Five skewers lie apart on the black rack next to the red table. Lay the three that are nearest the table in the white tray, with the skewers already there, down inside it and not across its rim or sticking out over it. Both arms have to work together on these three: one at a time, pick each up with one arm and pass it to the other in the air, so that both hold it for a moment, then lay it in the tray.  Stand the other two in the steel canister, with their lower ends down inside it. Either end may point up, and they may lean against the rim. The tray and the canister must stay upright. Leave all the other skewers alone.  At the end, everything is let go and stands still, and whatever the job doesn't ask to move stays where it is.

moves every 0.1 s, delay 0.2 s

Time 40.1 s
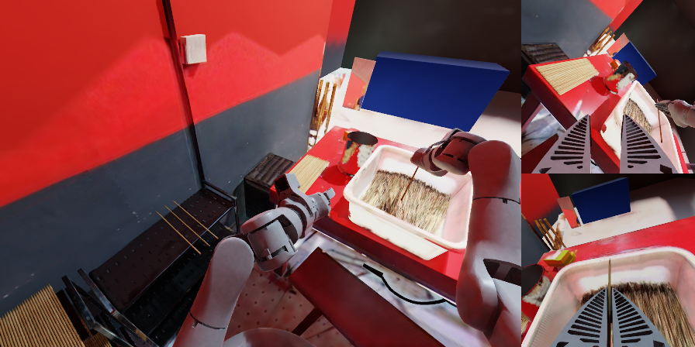C539 R653616410541560569575522437005e583589284 L549614365552544573572431490053e451606245 E500539

R502500499
R502500499
R502500499
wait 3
L488511509499496501500e499500500
L456539531495487504500e499500501
L410574552490475509500e500500502
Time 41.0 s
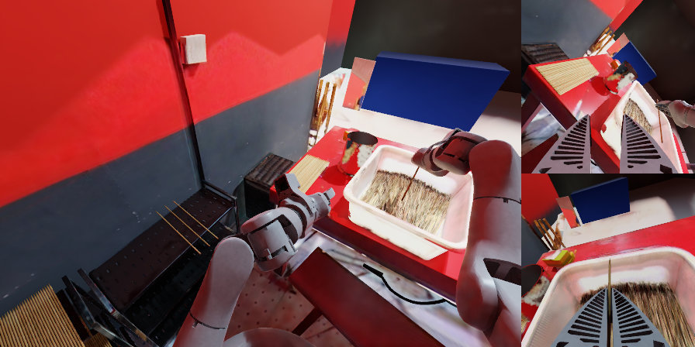C539 R653616409541560569574522437005e583589284 L548615366551545574572432492053e451606245 E500539

L373598553485466512500e501500503
L418562528490478507500e501500503
L410565514490478508500e501500502
L371589505486469511500e501500502
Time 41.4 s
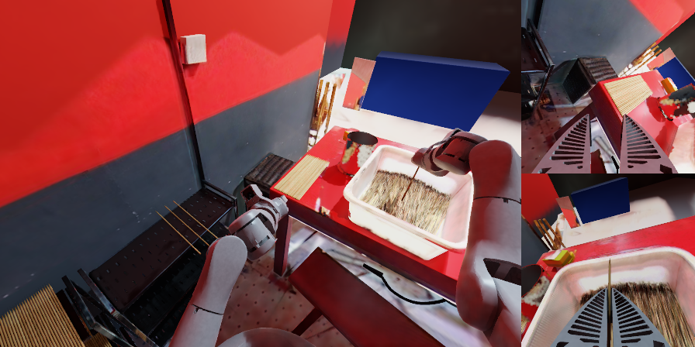C539 R653616410541560569574522437005e583589284 L510645384517561578577443528053e451606246 E500539

L411562498490478508500e500500501
L428550486491482507500e501500501
L415554478490480508500e501500501
L433544477492484506500e500500500
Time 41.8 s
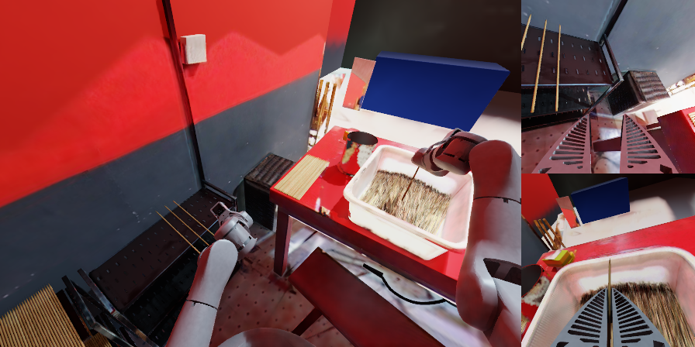C539 R654616409541560569574522437005e583589284 L471672384484572568569459560053e451606246 E500539

L476517490497494502500e501500500
L494503498
L498499500
hold
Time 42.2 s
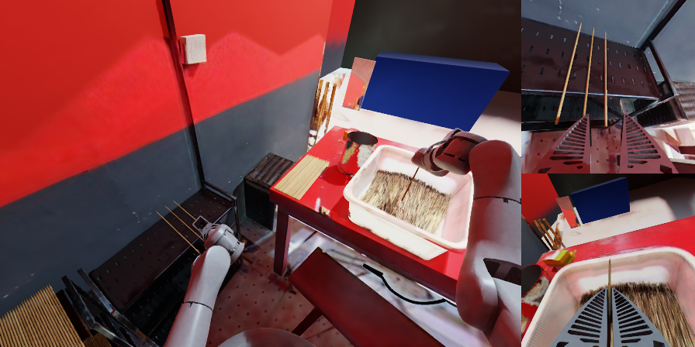C539 R654616409541560569574522437005e583589284 L454683378472575559561467572053e451606246 E500539

hold
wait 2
R500506500 L498503502500500501472
R500512500 L498506504500500500472
R499517500 L498507506500499500486
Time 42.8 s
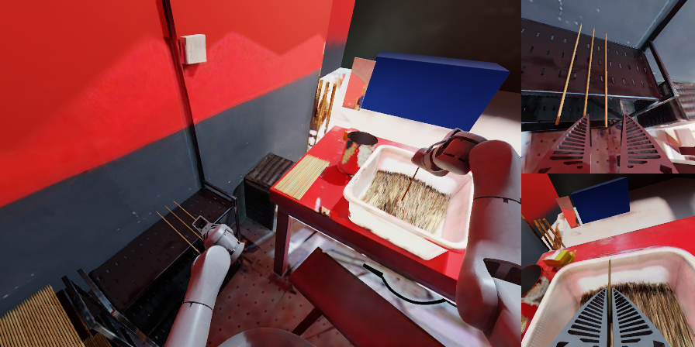C539 R654617409541560569574522437005e583589284 L454683378471575559562467572039e451606247 E500539

R498518500 L497506507
R498518500 L498506507
R498517500 L497506507
R498516500 L497506506
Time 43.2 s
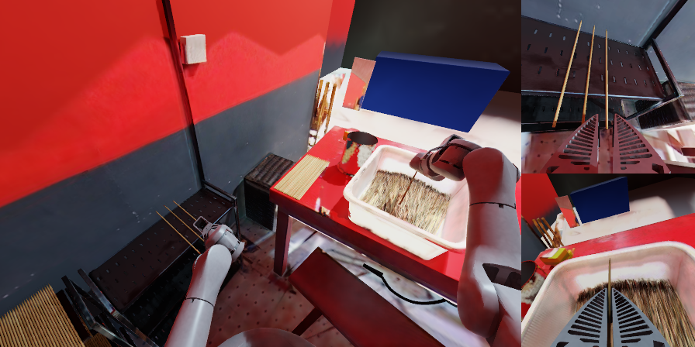C539 R654623410541560569574522437005e583590282 L453686380471576559561468572023e451606249 E500539

R499516500 L496505506
R499517500 L496505506
R498517500 L496505506
R498517500 L497505506
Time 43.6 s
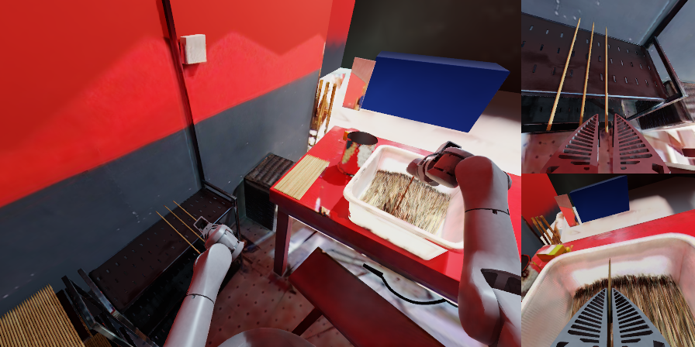C539 R654628410541560569574522437005e583592280 L453689382471576559561468572023e451606251 E500539

R498517500 L497504506
R498515500 L497503505
R498515500 L496504505
R498516500 L496505505
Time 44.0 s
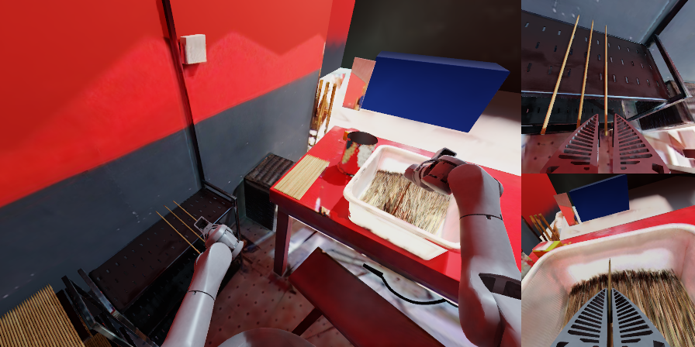C539 R654634410541560569574522436005e583593279 L452691384471576559561468572023e451605254 E500539

R498517500 L496505505
R498518500 L496504506
R497518500 L496504506
R497515500 L497503505
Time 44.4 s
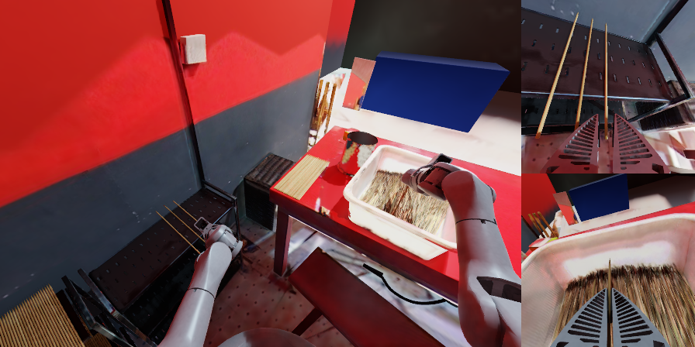C539 R654639410541560569574522436005e582593278 L452693385471576559561468572023e450605256 E500539

R497509500500499500521 L497501503501499500477e493499503
R497504500500499500521 L498500502501499500477e493500502
R498502500500500500517 L498501500500500500493
R498502500
